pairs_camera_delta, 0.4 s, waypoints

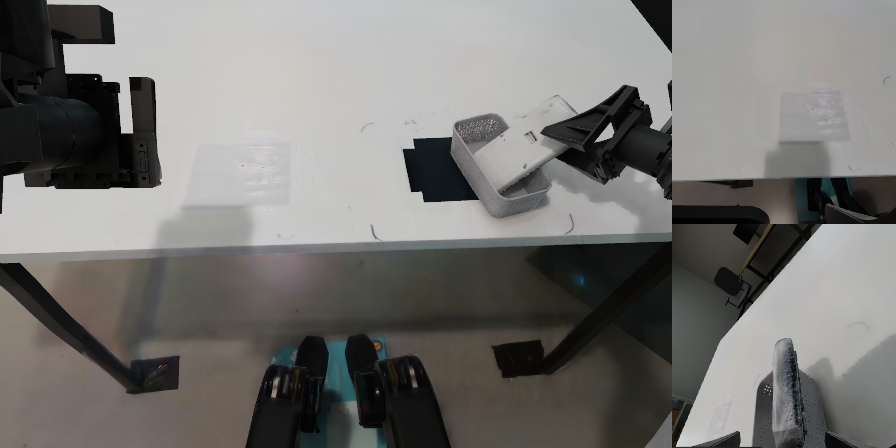R 339 -121 739, -54 -49 68, 59 36 72, 72. L -232 -54 516, -2 -19 98, 100 0 2, 74. Camera 614, 1 -60 -80

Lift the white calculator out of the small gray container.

R: position x=-6 y=-10 z=+11 rotation rx=+0.4 ry=+1.5 rz=+0.4 | L: position x=+0 y=+0 z=+0
